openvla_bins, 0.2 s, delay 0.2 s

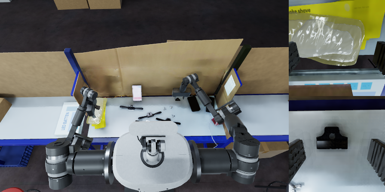R 309 15 1479, 2 44 90, 100 -1 -2, 67. L -394 127 1330, 1 57 82, 0 82 -57, 80. Camera 1281, -2 -56 -83

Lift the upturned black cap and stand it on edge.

127 131 132 126 128 128 186 128 128 128 128 128 128 255
